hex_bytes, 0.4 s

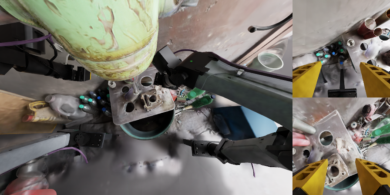R 86 395 249, -4 89 46, 97 14 -18, 60. L -346 334 262, 7 89 44, 99 0 -14, 86. Camera 551, -3 93 37, 100 3 0

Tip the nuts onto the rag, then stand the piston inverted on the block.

60977B559BA5A2C37B1D67A19099A47C67DF84823A
